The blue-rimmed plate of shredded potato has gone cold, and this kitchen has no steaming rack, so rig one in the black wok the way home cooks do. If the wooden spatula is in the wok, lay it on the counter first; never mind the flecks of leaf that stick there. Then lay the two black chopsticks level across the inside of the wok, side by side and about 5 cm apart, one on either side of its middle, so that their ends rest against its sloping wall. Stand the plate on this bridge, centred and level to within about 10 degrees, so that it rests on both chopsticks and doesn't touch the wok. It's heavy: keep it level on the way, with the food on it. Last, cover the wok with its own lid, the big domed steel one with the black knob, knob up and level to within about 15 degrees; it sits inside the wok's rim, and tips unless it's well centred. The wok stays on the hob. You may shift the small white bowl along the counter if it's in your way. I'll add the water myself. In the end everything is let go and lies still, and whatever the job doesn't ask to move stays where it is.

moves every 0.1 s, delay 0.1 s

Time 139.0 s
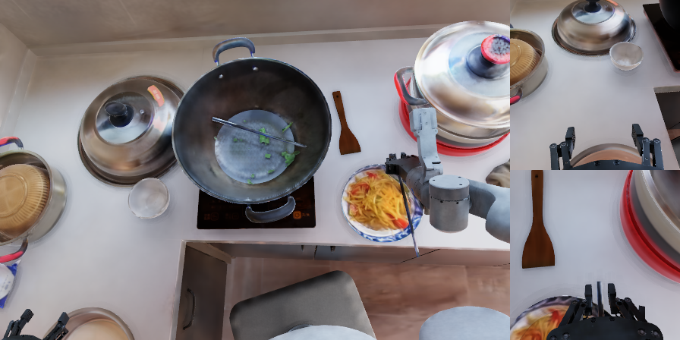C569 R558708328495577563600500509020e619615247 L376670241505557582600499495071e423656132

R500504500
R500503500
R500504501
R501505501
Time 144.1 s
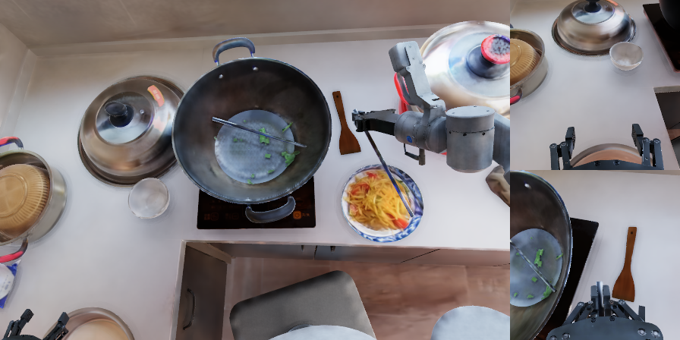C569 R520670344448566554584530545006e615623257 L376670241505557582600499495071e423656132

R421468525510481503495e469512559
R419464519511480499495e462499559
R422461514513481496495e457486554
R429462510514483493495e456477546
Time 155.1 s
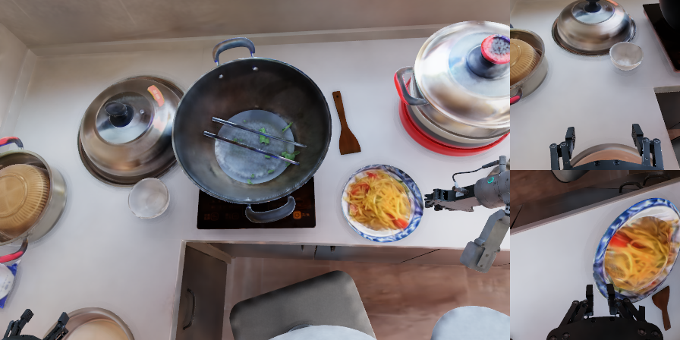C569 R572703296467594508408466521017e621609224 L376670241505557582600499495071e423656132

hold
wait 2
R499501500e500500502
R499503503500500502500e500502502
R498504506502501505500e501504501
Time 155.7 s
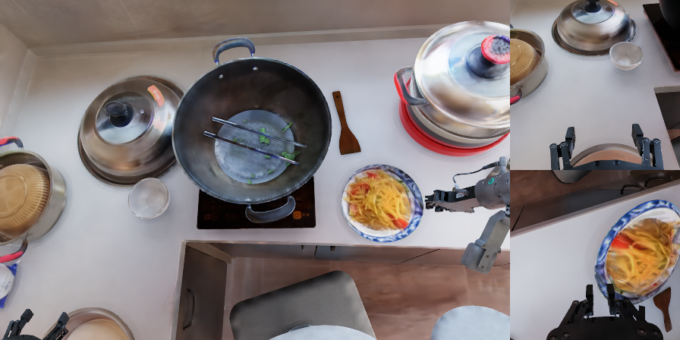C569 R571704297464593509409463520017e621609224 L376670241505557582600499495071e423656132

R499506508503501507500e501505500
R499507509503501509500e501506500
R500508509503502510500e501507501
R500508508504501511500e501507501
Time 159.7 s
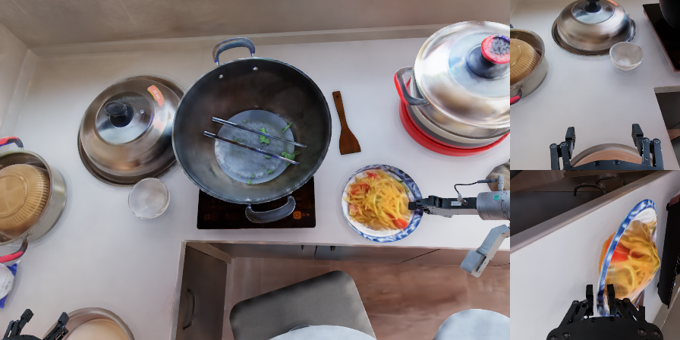C569 R565716299429569516433427514017e622617230 L376670241505557582600499495071e423656132

R497503498
R498502498
R499501499
R499500499499500501483
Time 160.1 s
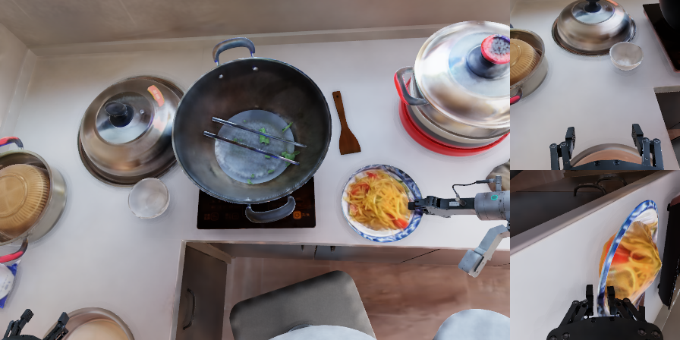C569 R564716299429568516433427514013e622617231 L376670241505557582600499495071e423656132

R499500498499500501483
R500501499499500500491
R502503499499500499495
R502503499500500499495
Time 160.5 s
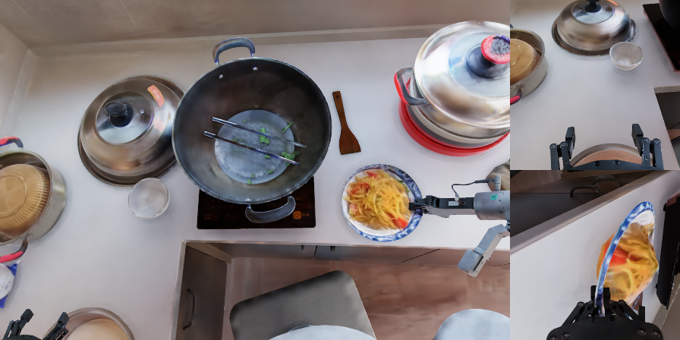C569 R563716299428568516434426514006e622617231 L376670241505557582600499495071e423656132

R502502499500500499495
R502502498
R502502498
R502502498
R502502498
R502502498
R501502498
R501502499
R502501499
R502501498
R501502498
R501502499
R502501499
R502501498
R501498499500500502495
R500494499500500504495
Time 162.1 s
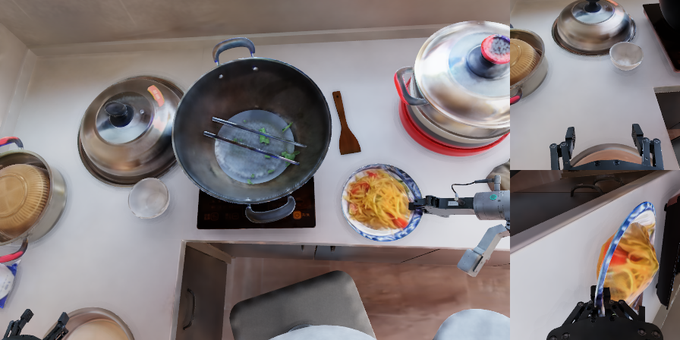C569 R564716299428567516434426514007e622617231 L376670241505557582600499495071e423656132

R499489500501500505495
R499485501502500505495
R500484503502501505500
R498481505502501506500
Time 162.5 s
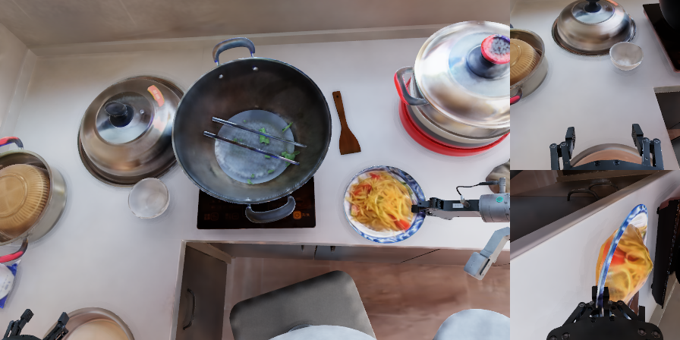C569 R565714297426565515436424514004e622616229 L376670241505557582600499495071e423656132

R494478507503501507500
R493476509503501507497
R493481509503501506497
R493485509503500505497
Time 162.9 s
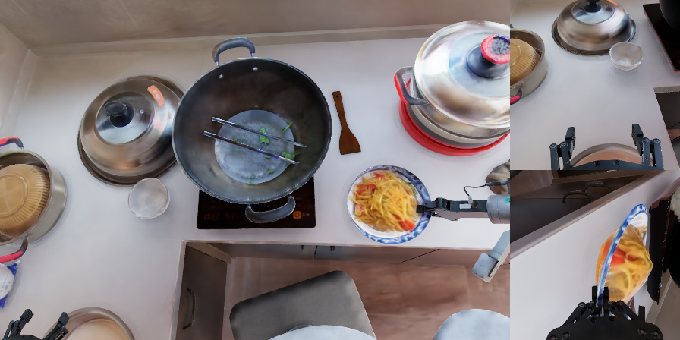C569 R565710296423562516440422515004e622616227 L376670241505557582600499495071e423656132

R493488508503500504497
R492488508503501504497
R492487508503501504497
R492488507502500504497
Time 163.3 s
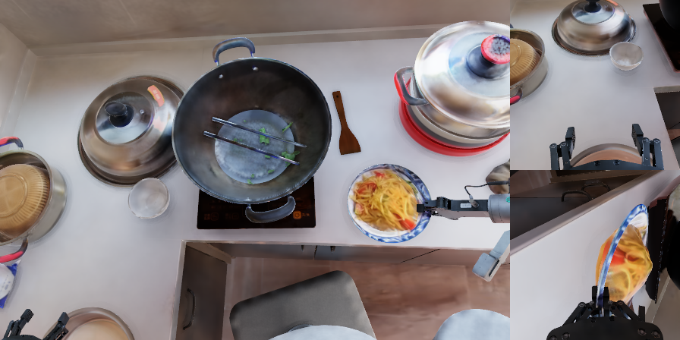C569 R565709297423561516440421514004e622616227 L376670241505557582600499495071e423656132

R495492506502500503497
R497495504
R498497502
R498498501
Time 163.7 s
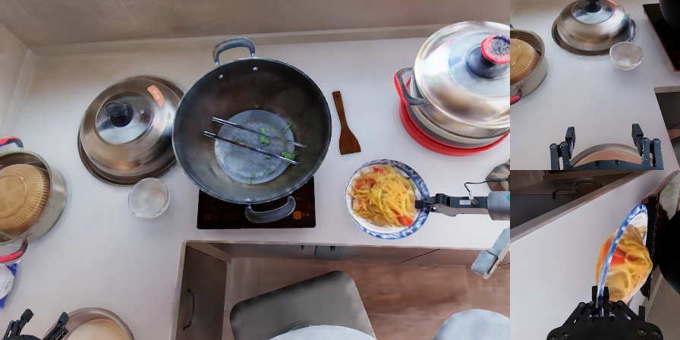C569 R564708298421559517442420513004e622616227 L376670241505557582600499495071e423656132

hold
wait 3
R500498502e500500500
R499494507500502500497e500501498
R499489514501504499497e500501495
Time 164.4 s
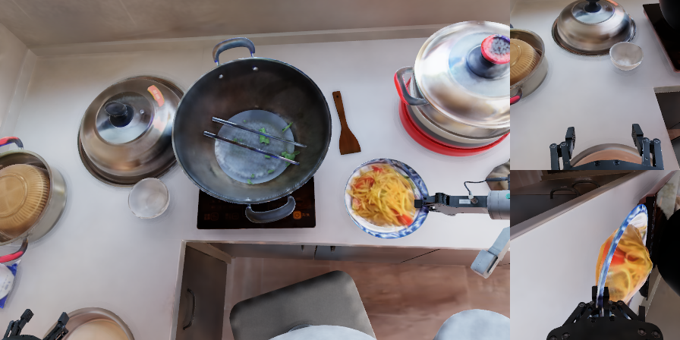C569 R563706299421559518443419514004e622616226 L376670241505557582600499495071e423656132

R498482518501505498497e500502492
R497476520501505498497e500502490
R496470520502505499497e500504489
R495466517501504499497e500505488
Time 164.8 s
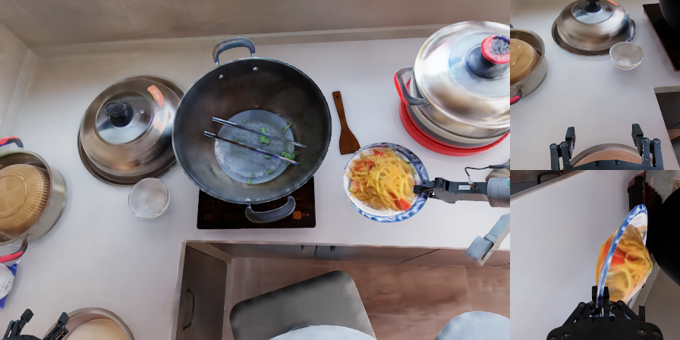C569 R562696308424561525442421518004e622617223 L376670241505557582600499495071e423656132

R494463512e499506487
R492461508e499506487
R493461503502500499497e499506486
R493463498503499499497e498507486
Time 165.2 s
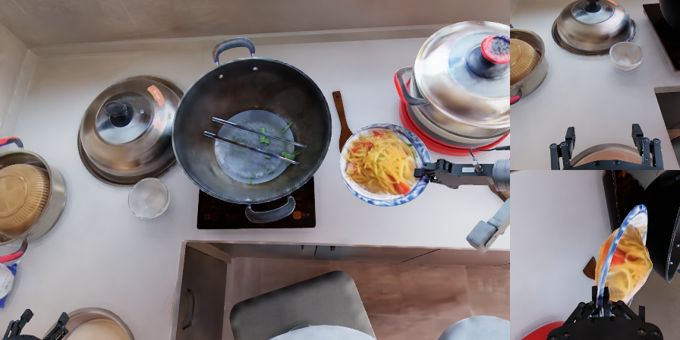C569 R559682310425561525442421519004e622619219 L376670241505557582600499495071e423656132

R494466495503498499497e498508487
R495471494503497499497e499507490
R497477494503497498497e499506492
R499483494502498498497e499505494
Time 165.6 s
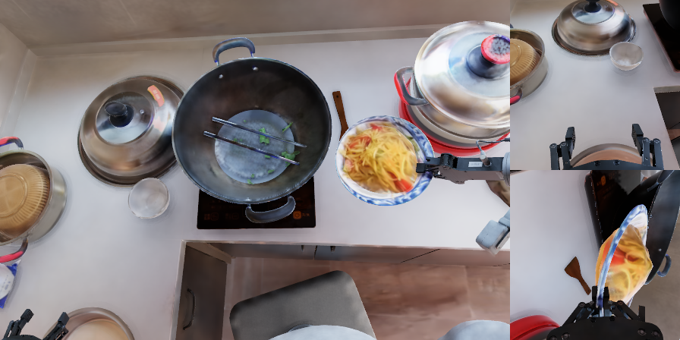C569 R556670307425562524440421514004e621622214 L376670241505557582600499495071e423656132

R500490497e499503496
R501496500e500501499
R502500500
R502500501
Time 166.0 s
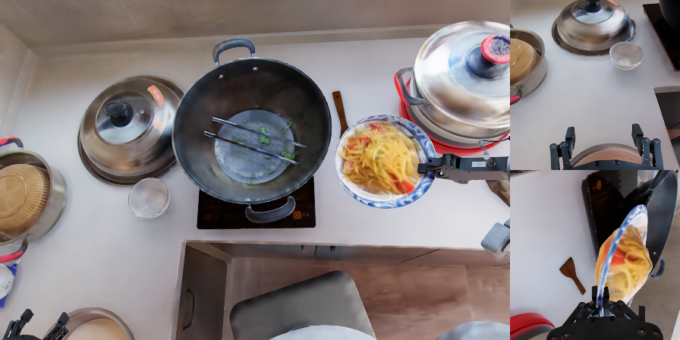C569 R556668306425562524439422512004e621623214 L376670241505557582600499495071e423656132

R502500501
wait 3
R498500503e501501504
R488498510501500502497e502502511
R475496520501500503497e504504522
R463494526501501504497e504504532
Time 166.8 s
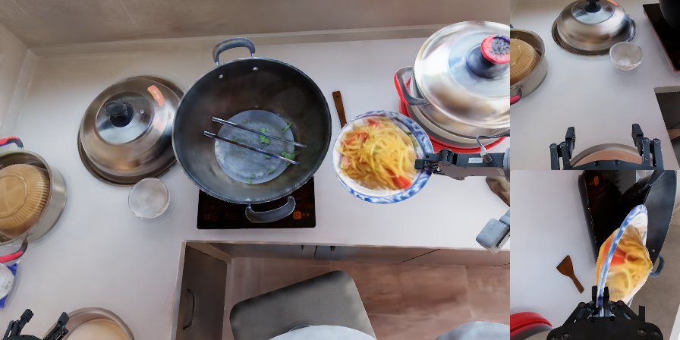C569 R550666312424560526441420513004e622624220 L376670241505557582600499495071e423656132

R453493530501501505497e503504540
R444491529500500505497e501503547
R437490528500500505497e497501552
R434492524499501503497e493499554
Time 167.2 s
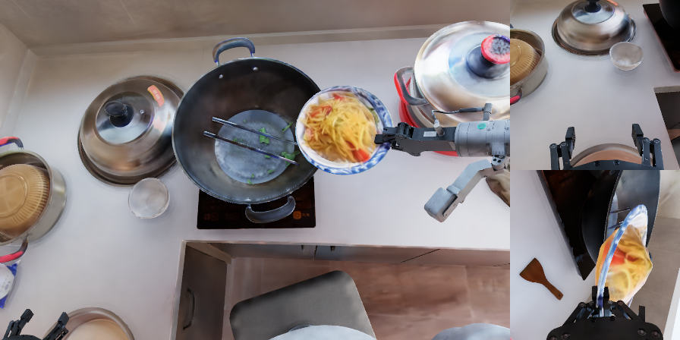C569 R527663325421554529448416515004e621624238 L376670241505557582600499495071e423656132

R433493519498501502497e489496554
R435494512498500500497e485493552
R440497507498501499497e482491548
R446500503498501498497e480489543
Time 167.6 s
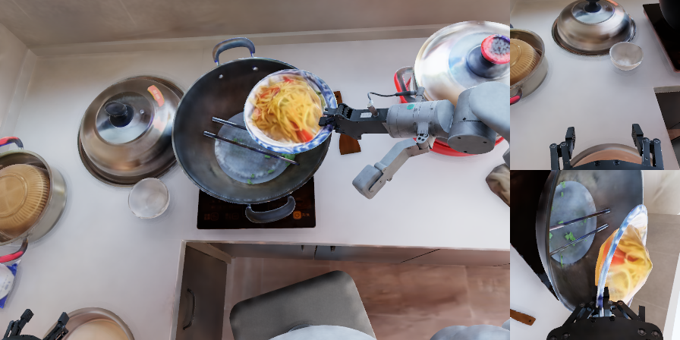C569 R505662331422555530449416520004e616622256 L376670241505557582600499495071e423656132

R454499500499501497497e480488537
R464500499500501496497e482489529
R474501497501500497497e486491521
R484501498501500498497e491494512
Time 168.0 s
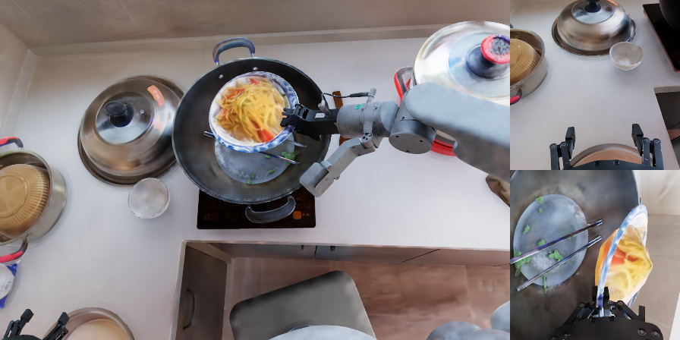C569 R490662330425559530446419523004e610619268 L376670241505557582600499495071e423656132

R493499499e496498505
R498498500
hold
hold
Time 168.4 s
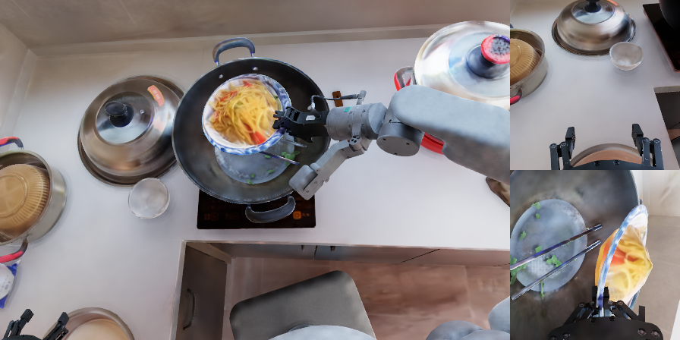C569 R488662330425559531446419523004e608618270 L376670241505557582600499495071e423656132

hold
R500506501500499499497
R500512501500498498497
R500513501
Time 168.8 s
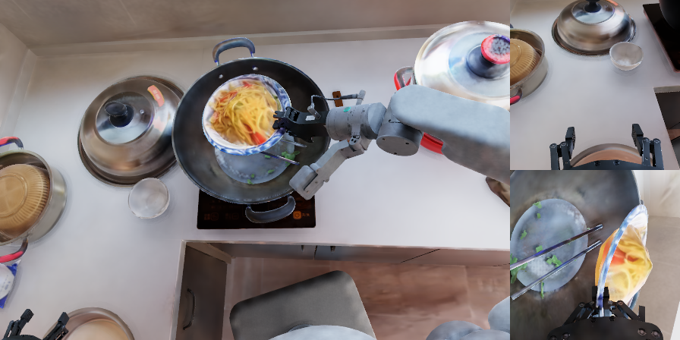C569 R488664330426560530444420522004e608618271 L376670241505557582600499495071e423656132

R500514501499498498497
R500515502499498498497
R500516502499498498497
R500516501499498498497
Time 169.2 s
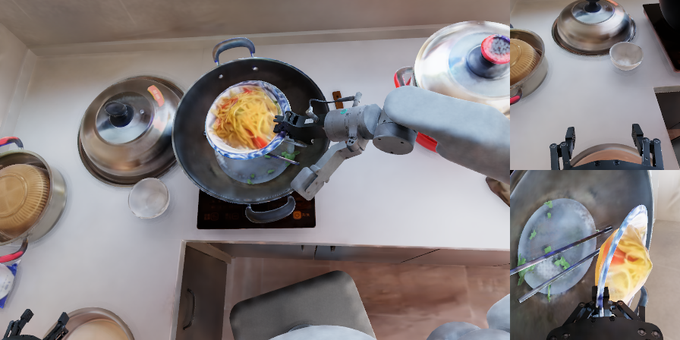C569 R488670331426562527442422521004e606618272 L376670241505557582600499495071e423656132

R500516501499498498497
R500516501499498498497
R500515501
R500514500499499498497
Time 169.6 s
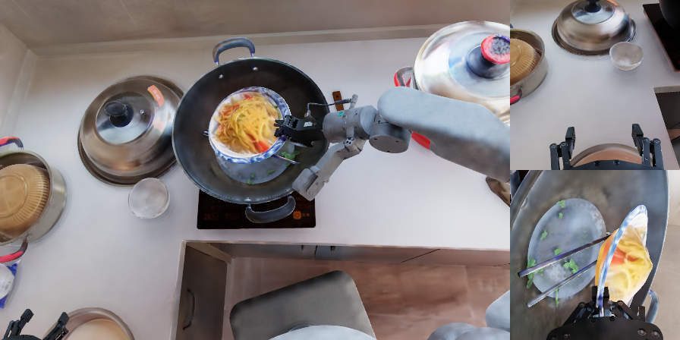C569 R488676331428564525439423521004e605618274 L376670241505557582600499495071e423656132

R500511500
R500510500499499498497
R500511500499500498497
R500508500
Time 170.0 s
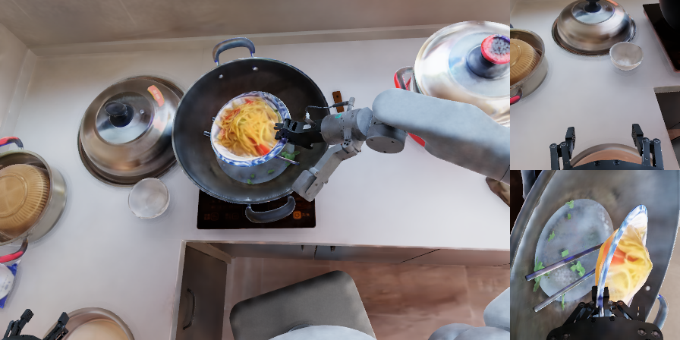C569 R488680331429566524437425521004e604619276 L376670241505557582600499495071e423656132

R500508500499500498497
R499508500
R500509500499500498497
R500506500
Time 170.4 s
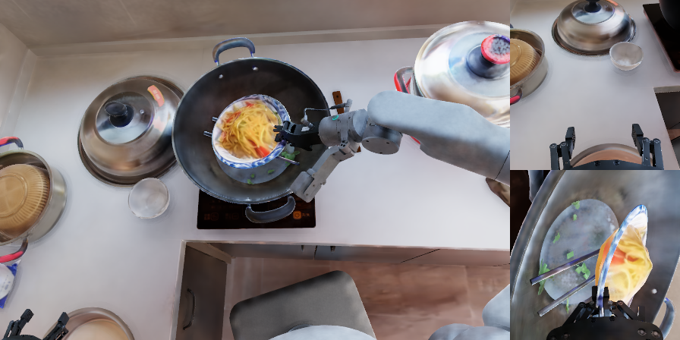C569 R488682331430568523436427522004e602619277 L376670241505557582600499495071e423656132

R500505500500500498497
R501507500499500498497
R501507500499500498497
R501506500499500498497
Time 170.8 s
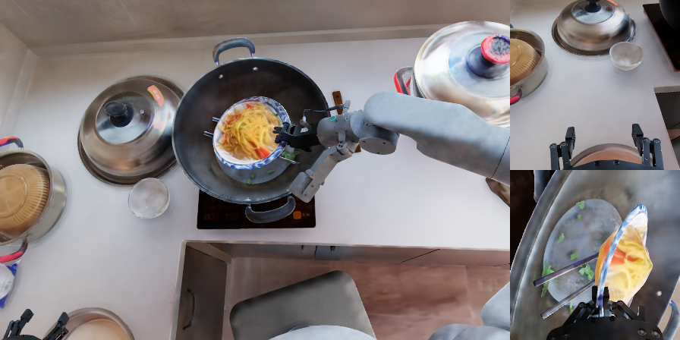C569 R488684331432569523434428522004e602619278 L376670241505557582600499495071e423656132

R500505499
R501505499499500497497
R502505499499500496497
R502504500499500497497
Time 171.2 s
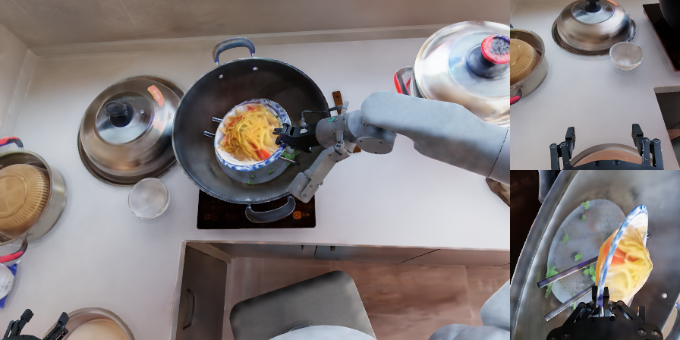C569 R488685331434571522432430523004e601618278 L376670241505557582600499495071e423656132

R503506499499500497497
R503508499499500496497
R504509499498500495497
R505510498498500495497
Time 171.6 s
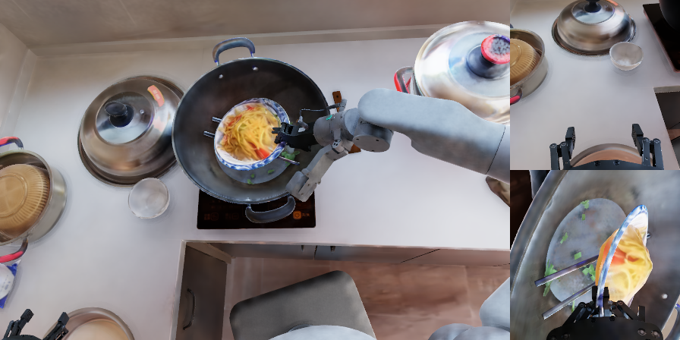C569 R488684332435573522431432523004e600618279 L376670241505557582600499495071e423656132

R505512497498500495497
R506513497498500495497
R507514496497500494497
R507515496497500494497
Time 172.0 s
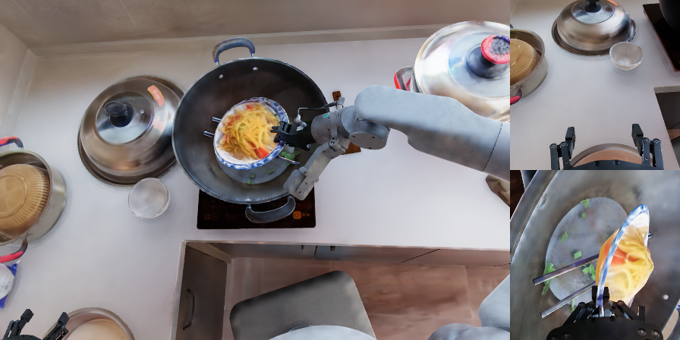C569 R488684332437575522429434524005e599617280 L376670241505557582600499495071e423656132

R507516496497500494497
R507515495498500495496
R507513495498499496496
R507513495498499496495
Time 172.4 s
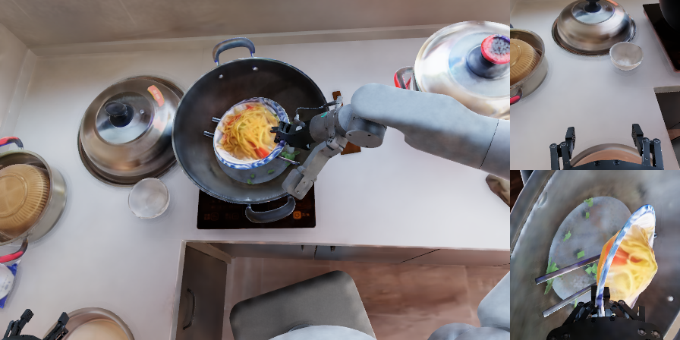C569 R488685332439576521428435524006e598617281 L376670241505557582600499495071e423656132

R507513495498500496495
R506513495498500496495
R506513495498500496495
R505510496498500497495
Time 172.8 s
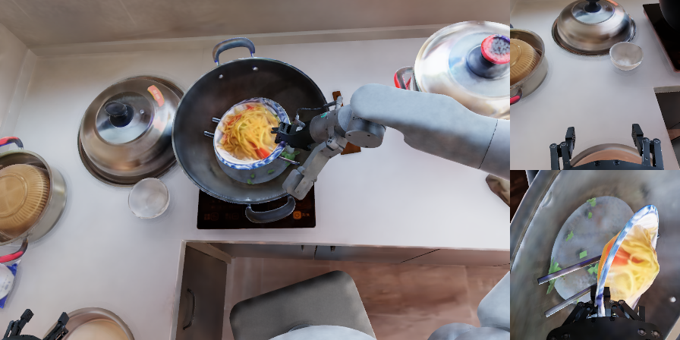C569 R489686332440578521426437524008e598617281 L376670241505557582600499495071e423656132

R504507497
R502504497
R502504497
R501504498
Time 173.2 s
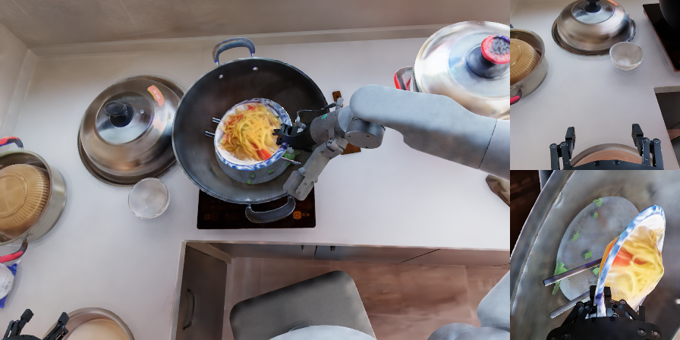C569 R489688332441578520426438525009e598617281 L376670241505557582600499495071e423656132

R501502498
hold
hold
hold
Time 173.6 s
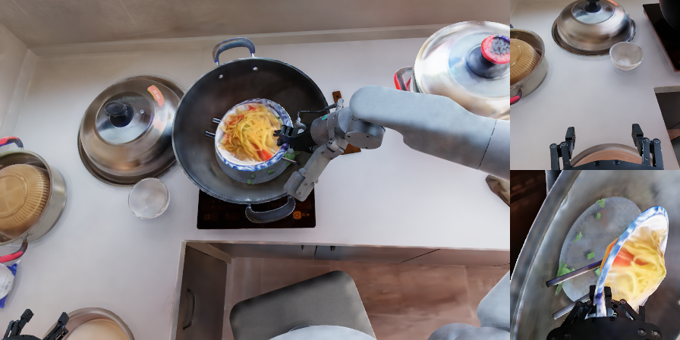C569 R490688331442579520425439525010e598617281 L376670241505557582600499495071e423656132

hold
R500501499
R500503499
R500503500
R499503500
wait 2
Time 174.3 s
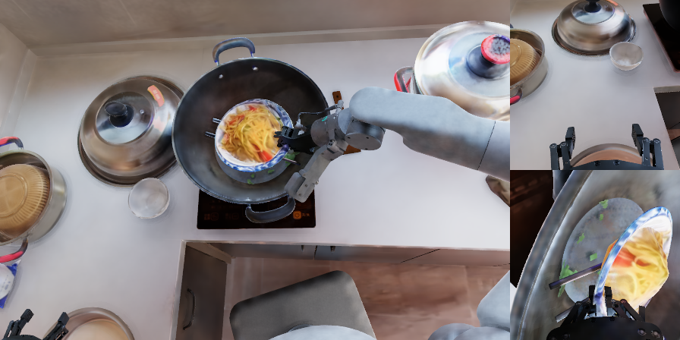C569 R490689331442579520425439525011e598617281 L376670241505557582600499495071e423656132

R499501501500499501514
R499501501500499501512
R499500501501500500509
R499497503
R499496503
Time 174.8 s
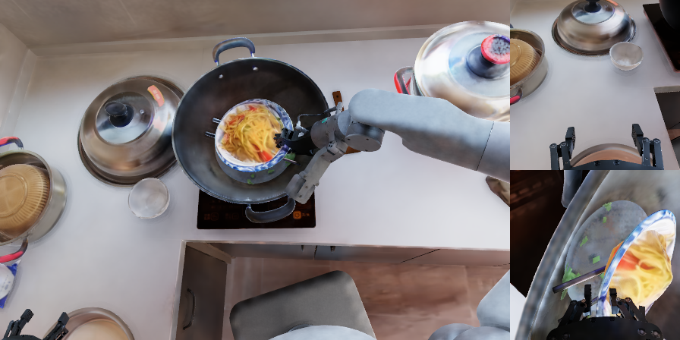C569 R490690330442579519425439525021e597617281 L376670241505557582600499495071e423656132

R499496503
R499497502
R503493501500501499500
R506489500499501497500
R507486499499500496500
R507484499499500496500
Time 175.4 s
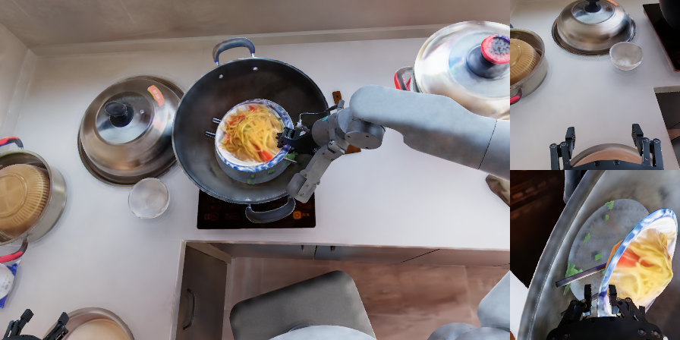C569 R493688330447583517421444527021e598616281 L376670241505557582600499495071e423656132

R505486500
R504486500500500498500
R506486498499500496500
R502488500
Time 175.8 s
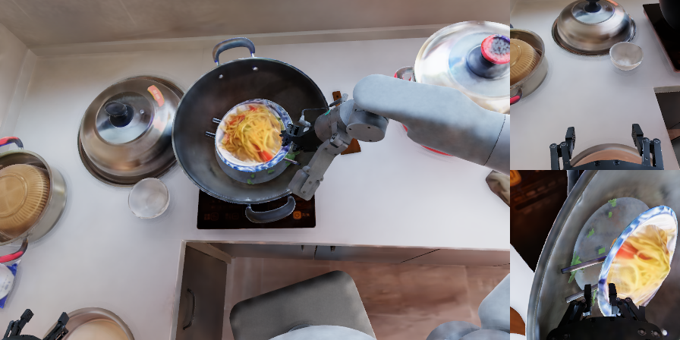C569 R495683329451586516419449528021e598614281 L376670241505557582600499495071e423656132

R499493501
R499497501
R499497501
R499497501
R499498501
hold
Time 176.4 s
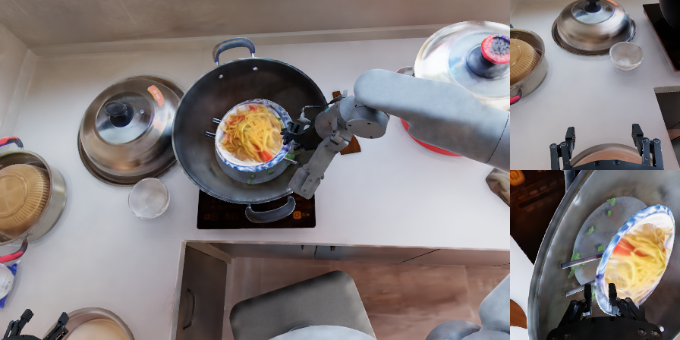C569 R495682329451586516419449527021e599613280 L376670241505557582600499495071e423656132

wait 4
R508484508500502502500e505498495
R531443526500506506500e520497479
R560395540503510513500e534499462
R578369537508510520500e539505451
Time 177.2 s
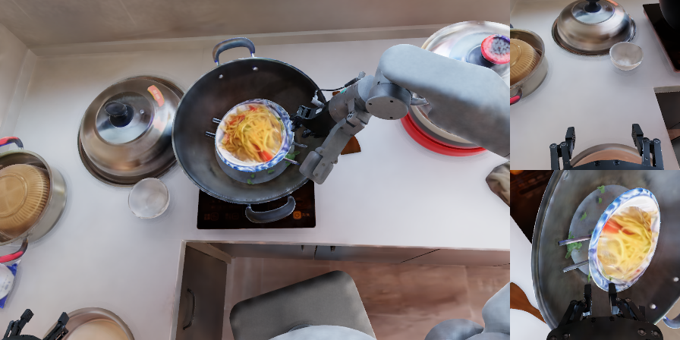C569 R507661337445581519425442532021e604614273 L376670241505557582600499495071e423656132

R581377520511507520500e533511453
R560417506509505514500e520511468
R526465502505503506500e508506486
R505493500
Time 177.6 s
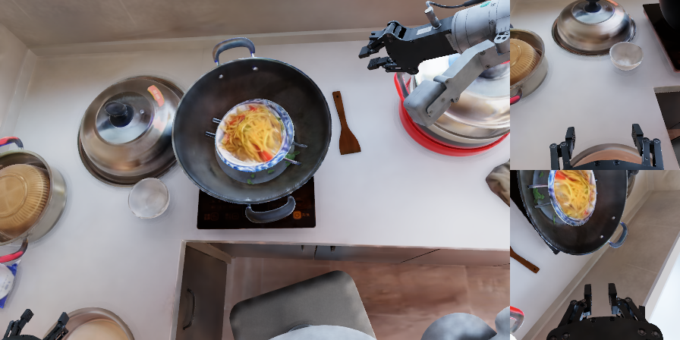C569 R530626342432566531441425530021e614616260 L376670241505557582600499495071e423656132

hold
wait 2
L501499504e498502502
L503497516503501500500e492506506
L508493533506503499500e483511513
